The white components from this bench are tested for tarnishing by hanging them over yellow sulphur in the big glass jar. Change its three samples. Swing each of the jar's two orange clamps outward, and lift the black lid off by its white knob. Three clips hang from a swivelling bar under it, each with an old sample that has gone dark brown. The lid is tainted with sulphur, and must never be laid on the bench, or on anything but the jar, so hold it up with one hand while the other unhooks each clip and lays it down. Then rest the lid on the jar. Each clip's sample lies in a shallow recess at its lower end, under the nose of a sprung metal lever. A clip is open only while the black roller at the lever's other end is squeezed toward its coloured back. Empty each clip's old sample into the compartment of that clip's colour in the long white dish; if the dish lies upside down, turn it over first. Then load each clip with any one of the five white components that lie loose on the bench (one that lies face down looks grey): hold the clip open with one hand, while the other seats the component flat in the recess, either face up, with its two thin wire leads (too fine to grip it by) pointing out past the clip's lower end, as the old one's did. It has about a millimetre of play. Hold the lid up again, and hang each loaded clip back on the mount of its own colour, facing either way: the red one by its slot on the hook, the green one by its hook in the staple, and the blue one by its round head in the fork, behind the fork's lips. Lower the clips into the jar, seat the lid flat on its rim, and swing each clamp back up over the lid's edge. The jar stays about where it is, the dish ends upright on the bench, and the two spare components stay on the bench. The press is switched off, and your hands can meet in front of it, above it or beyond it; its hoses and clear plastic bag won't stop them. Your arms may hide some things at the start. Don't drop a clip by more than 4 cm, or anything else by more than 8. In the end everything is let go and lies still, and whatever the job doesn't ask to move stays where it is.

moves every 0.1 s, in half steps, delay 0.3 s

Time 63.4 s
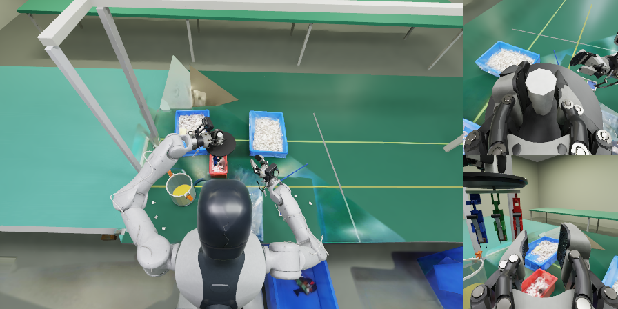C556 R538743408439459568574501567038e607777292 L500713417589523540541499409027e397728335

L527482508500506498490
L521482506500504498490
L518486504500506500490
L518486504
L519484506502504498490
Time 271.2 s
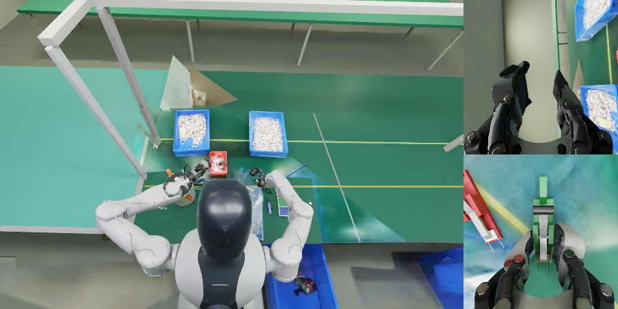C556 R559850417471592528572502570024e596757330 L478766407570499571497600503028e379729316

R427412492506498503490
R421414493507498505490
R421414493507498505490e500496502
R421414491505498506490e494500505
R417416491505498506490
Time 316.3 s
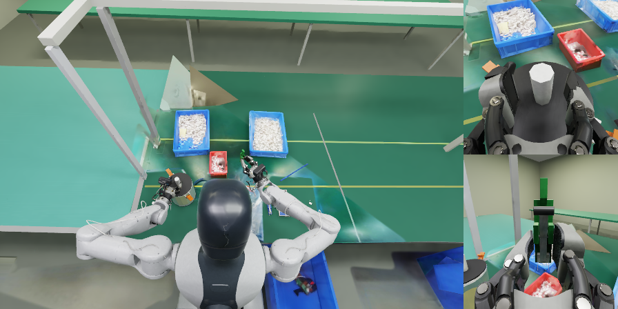C556 R523744407438459567574498567024e618749312 L428793395526522594596499473057e369728292

L503506508
L503506512
L501506510
L501506510
L501506510
L501506510
L501506510
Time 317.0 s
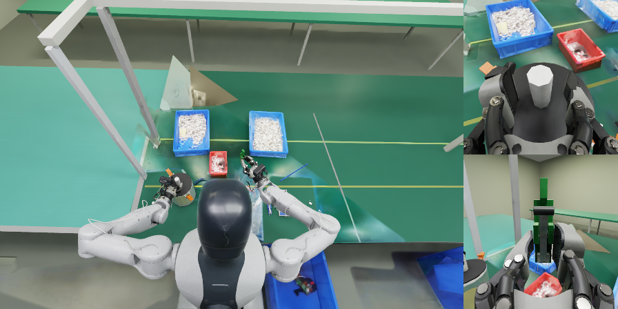C556 R523744407438459567574498567024e618749312 L429794397526522594596499473057e370729294

L501506510
L501506510
L501506510
L503506510
L503506508
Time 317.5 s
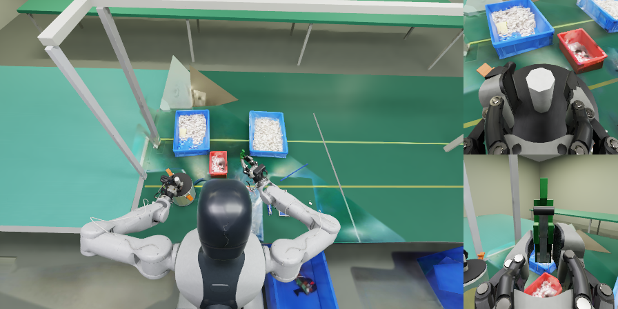C556 R523744407438459567574498567024e618749312 L429795399526522594596499473057e370731296

L500504504
hold
hold
hold
L500500502500502500460
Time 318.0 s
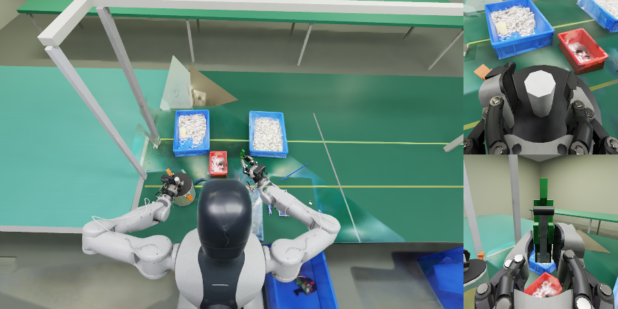C556 R523744407438459567574498567024e618749312 L429796400526522594596499473057e371732297

L500500502500502500460
L498500500500500500460
L500500500500500500475
L500500500500500500475
L500498500500500500475
hold
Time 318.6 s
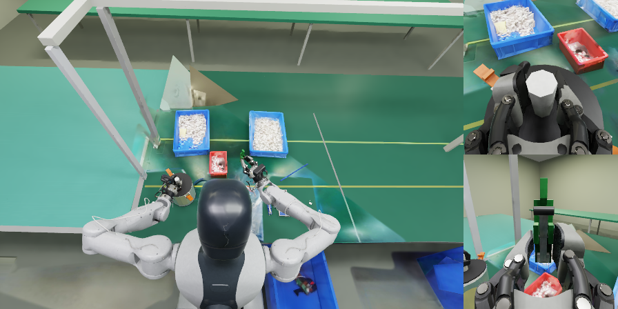C556 R523744407438459567574498567024e618749312 L429797400527522594596499473027e371732297

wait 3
L500488500
L500476500
L502472502
L500468504
L498464504
L498460504
L500460504
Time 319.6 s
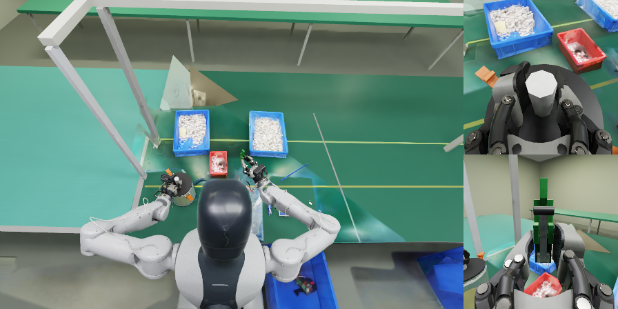C556 R523744407438459567574498567024e618749312 L429794400527524593596498473026e370730295

L500460504
L500464504
L500464504
L500462504
L500458504
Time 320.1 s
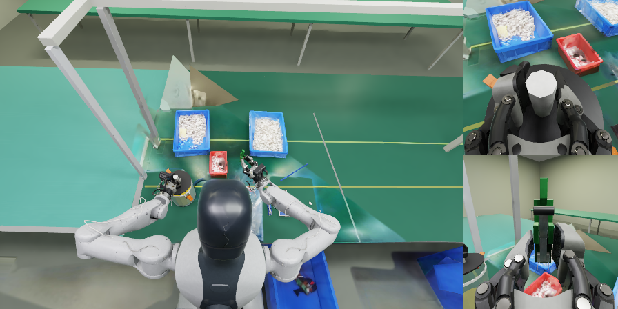C556 R523744407438459567574498567024e618749312 L429787400527524593596498473026e369727292

L500458504
L500460504
L498462504
L500460504
L500466504
